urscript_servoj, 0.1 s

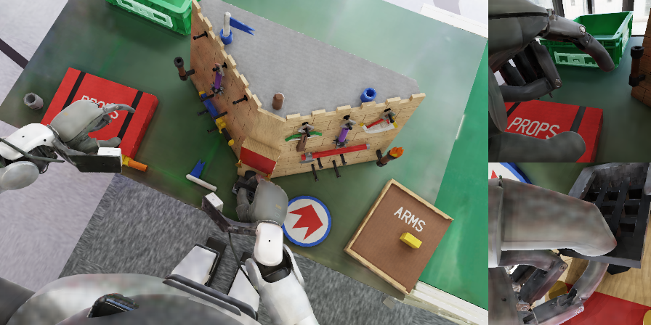R joints -3 4 45 -88 77 14 33, 334 21 75, 12 33 -93, 99 -12 9, 8, tips 96 108 119, 78 137 115, 44 105 59, 26 112 67, 5 111 69. L joints 9 65 -24 -117 -16 7 14, 333 319 189, 21 -39 -90, -95 15 -29, 64, tips 47 -85 137, 37 -186 128, 12 -108 69, -7 -113 76, -29 -111 74. Camera 183 -33 974, 22 9 -97, 36 -93 0
servoj([-0.0473, 0.0618, 0.7910, -1.5410, 1.3501, 0.2380, 0.5676]) # right
rq_move(233) # right
set_thumb([0.096, 0.108, 0.119]) # right
set_index([0.078, 0.137, 0.115]) # right
set_middle([0.044, 0.105, 0.059]) # right
set_ring([0.026, 0.112, 0.067]) # right
set_little([0.005, 0.111, 0.069]) # right
servoj([0.1538, 1.1398, -0.4225, -2.0465, -0.2822, 0.1269, 0.2498]) # left
rq_move(80) # left
set_thumb([0.047, -0.085, 0.137]) # left
set_index([0.037, -0.186, 0.128]) # left
set_middle([0.012, -0.108, 0.069]) # left
set_ring([-0.007, -0.113, 0.076]) # left
set_little([-0.029, -0.111, 0.074]) # left

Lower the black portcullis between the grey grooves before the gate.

servoj([-0.0475, 0.0602, 0.7911, -1.5331, 1.3501, 0.2401, 0.5669]) # right
rq_move(255) # right
set_thumb([0.096, 0.107, 0.119]) # right
rq_move(68) # left
set_index([0.037, -0.186, 0.129]) # left
